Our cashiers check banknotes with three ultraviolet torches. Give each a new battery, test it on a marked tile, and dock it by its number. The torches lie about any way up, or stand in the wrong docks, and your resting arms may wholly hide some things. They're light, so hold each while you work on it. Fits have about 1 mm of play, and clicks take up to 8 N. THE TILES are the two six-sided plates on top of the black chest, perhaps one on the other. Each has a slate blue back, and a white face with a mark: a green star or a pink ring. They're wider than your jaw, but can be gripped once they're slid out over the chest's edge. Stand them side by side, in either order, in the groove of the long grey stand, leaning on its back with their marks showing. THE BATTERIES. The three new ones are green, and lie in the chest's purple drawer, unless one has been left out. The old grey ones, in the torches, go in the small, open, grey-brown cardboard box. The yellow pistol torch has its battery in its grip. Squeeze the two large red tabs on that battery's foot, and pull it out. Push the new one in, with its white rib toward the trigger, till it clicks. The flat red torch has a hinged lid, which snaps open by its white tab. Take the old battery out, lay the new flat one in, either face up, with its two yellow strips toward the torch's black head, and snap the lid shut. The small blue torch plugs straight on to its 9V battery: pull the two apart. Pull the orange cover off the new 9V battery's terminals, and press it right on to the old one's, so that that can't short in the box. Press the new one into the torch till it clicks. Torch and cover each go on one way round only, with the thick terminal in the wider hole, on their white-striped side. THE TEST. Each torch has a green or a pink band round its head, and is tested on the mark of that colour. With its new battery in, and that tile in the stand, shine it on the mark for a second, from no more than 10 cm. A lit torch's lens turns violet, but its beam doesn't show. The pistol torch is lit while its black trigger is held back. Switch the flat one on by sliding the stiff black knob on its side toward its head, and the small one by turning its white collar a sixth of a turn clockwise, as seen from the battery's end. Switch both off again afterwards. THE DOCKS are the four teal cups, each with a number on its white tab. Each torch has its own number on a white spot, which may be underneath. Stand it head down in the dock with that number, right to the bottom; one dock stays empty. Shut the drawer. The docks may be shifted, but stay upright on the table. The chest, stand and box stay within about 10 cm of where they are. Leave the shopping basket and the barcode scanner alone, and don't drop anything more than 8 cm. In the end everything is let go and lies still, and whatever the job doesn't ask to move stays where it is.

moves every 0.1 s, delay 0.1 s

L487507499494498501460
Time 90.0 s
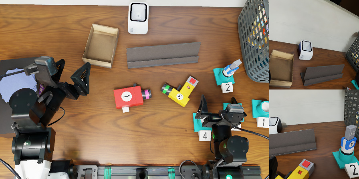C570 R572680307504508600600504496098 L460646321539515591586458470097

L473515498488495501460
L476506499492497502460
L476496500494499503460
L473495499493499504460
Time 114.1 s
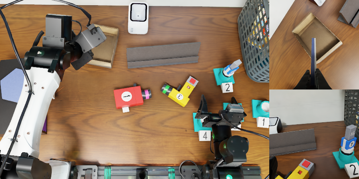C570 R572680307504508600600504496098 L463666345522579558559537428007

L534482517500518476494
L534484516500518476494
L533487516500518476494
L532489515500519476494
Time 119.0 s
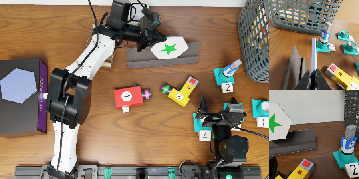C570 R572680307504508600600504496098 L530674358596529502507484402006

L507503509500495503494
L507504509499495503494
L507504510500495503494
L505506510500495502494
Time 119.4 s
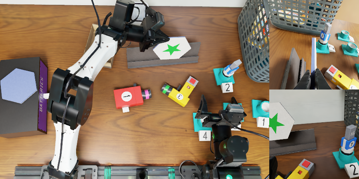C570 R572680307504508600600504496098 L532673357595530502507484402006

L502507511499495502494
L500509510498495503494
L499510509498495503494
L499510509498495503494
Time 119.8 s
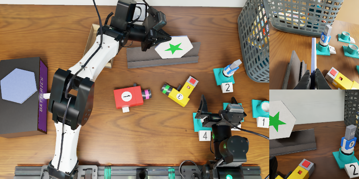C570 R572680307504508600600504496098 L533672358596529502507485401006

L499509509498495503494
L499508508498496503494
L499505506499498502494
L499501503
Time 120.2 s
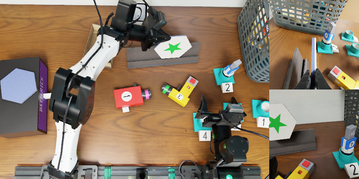C570 R572680307504508600600504496098 L533675360595532505511484402006

hold
hold
hold
hold
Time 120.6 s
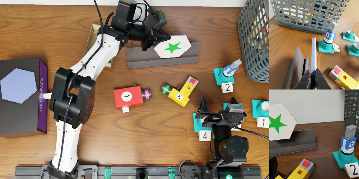C570 R572680307504508600600504496098 L533675360594533505511483402006

hold
L511503506
L522506512502500499494
L530510514
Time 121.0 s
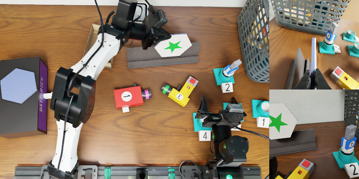C570 R572680307504508600600504496098 L535674362595532506511485402006

L530512512
L526509512
L514503509
L509504509500499501494
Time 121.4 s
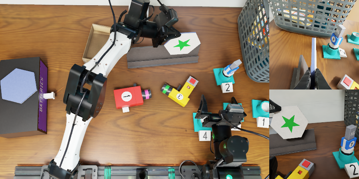C570 R572680307504508600600504496098 L544678366595532505510486402006

L507505508
L508508509
L507509505
L505509504
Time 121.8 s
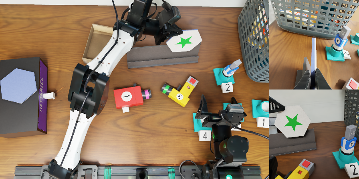C570 R572680307504508600600504496098 L546679369595532506511486402006

L503508504
L502507504
L501508505
L500508504
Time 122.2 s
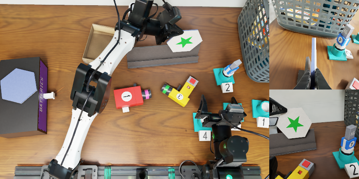C570 R572680307504508600600504496098 L547681370595532506511486402006

L500506503
L500504501
hold
hold
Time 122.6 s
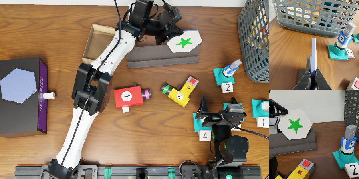C570 R572680307504508600600504496098 L547683371594532505511485402006

hold
L501507499
L501512498501500499494
L501518498
L499525496
L499520497
L498519497
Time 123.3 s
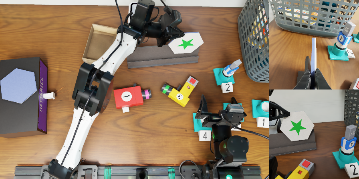C570 R572680307504508600600504496098 L548686370595530505509487401006

L498517497
L497516497500499502494
L497516497
L497514497
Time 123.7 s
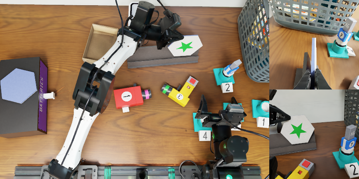C570 R572680307504508600600504496098 L549689369595530504509486401006

L497513497
L497513497
L498512497
L498511498
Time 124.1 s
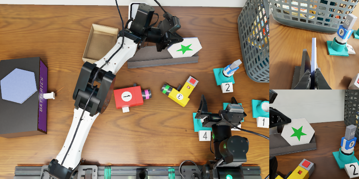C570 R572680307504508600600504496098 L549691368595530504508486401006

L497509498
L496509499
L496509499
L497509498
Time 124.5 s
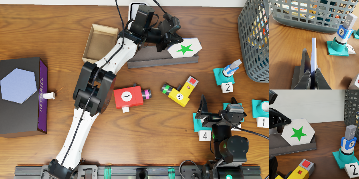C570 R572680307504508600600504496098 L549692368595530504509486401006

L497508498
L497509498
L497508499
L497508499
L498508499
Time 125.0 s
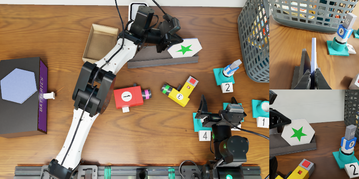C570 R572680307504508600600504496098 L549692368595530504508487401006

L498507500
L498507500
L498507500
L498507501
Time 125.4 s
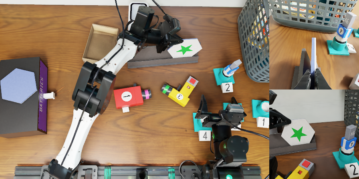C570 R572680307504508600600504496098 L549692367595530505508489401006

L498507501497499501494
L498507501497499501494
L499503502499500500494
L501500502500500499494
L501500502500500499514
L501500502500500499514
L501499502500501499510
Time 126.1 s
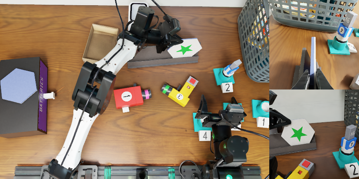C570 R572680307504508600600504496098 L548693368595531506510489401014

L502496501
L502494501500502497500
L503492501500502497500
L503490501500502497500
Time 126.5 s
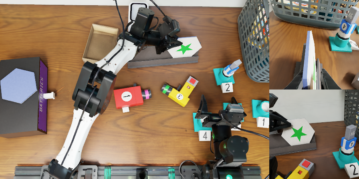C570 R572680307504508600600504496098 L548695368594533506510488401019

L502489501501502497500
L501489507501502497511
L500490514501501497511
L492491514500500499505
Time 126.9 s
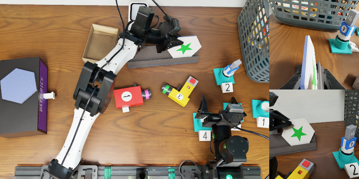C570 R572680307504508600600504496098 L549693368595531505509489401024

L485493511
L475486505
L469480501
L462479494500499500500
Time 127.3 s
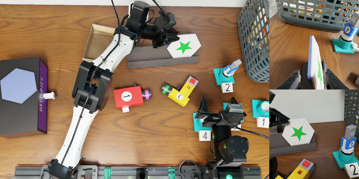C570 R572680307504508600600504496098 L544692373595531506511486402029

L459476487499496502500
L467470486501496501500
L468470485500495502500
L465478483498493504500
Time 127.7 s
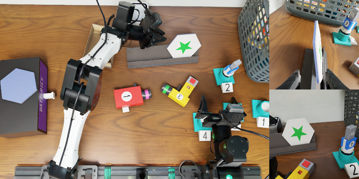C570 R572680307504508600600504496098 L531691371594534509516481403029

L460485482496490505500
L470487488499492504500
L469488489498491505500
L466489486497490506500
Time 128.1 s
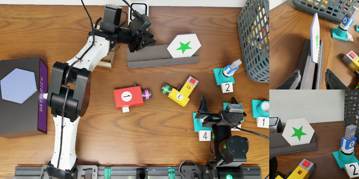C570 R572680307504508600600504496098 L520690367592538513524476406029

L459490483495488507500
L468487489498490505500
L468488489498490505500
L466493485495490506500
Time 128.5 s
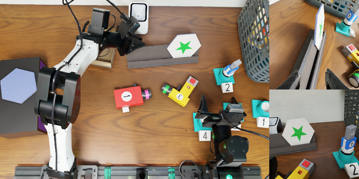C570 R572680307504508600600504496098 L509689364588543520534472410029

L459494482493488507500
L468491488497491506500
L468491487498491506470
L466494483496490507470
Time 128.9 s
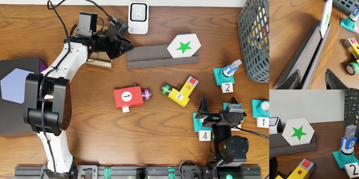C570 R572680307504508600600504496098 L499689360584549525544467417019

L458496480494488508492
L468493487498491506500
L469493487498492506500
L466497482496491507500
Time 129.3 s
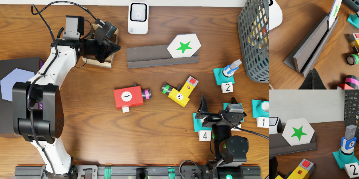C570 R572680307504508600600504496098 L488689356578555529554463424000

L459498479495490508500
L469495485498492507500
L469495485498493507500
L466498481496492508500
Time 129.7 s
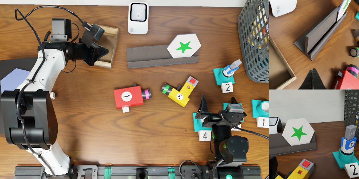C570 R572680307504508600600504496098 L477689353572561532563460433000

L458499479495490509500
L469497485498493508500
L470497484498493508500
L467499481496493508500
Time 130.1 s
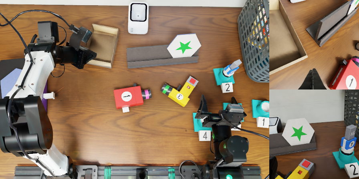C570 R572680307504508600600504496098 L466690349566567534571459443000

L459499478494490509500
L469498483497493507500
L470498483497494508500
L468499480495493508500
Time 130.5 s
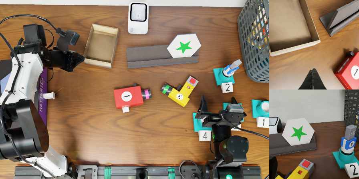C570 R572680307504508600600504496098 L455690345559573535578459453000

L459498479495491509500
L470495485498494508500
L470494485498494509500
L467494483496493509500
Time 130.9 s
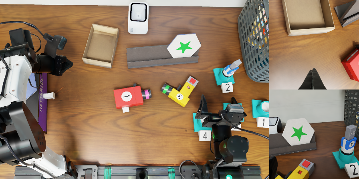C570 R572680307504508600600504496098 L444692340552578534584459465000

L458493482496491510500
L468490489499494509500
L468489490499495510500
L465490487497494510500
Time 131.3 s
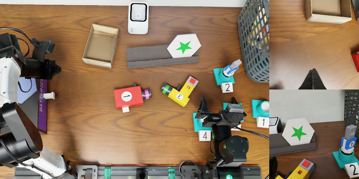C570 R572680307504508600600504496098 L433693335545583532589461476000

L457492484495491511500
L468493488497494509500
L468495488496494509500
L465497486494494509500
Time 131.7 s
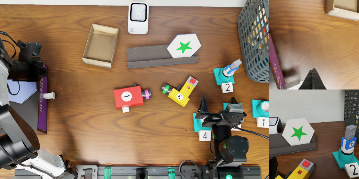C570 R572680307504508600600504496098 L422692332537587532593465487000

L457498483493491510500
L468501487494494508500
L469502486493494508500
L465501484492494508500
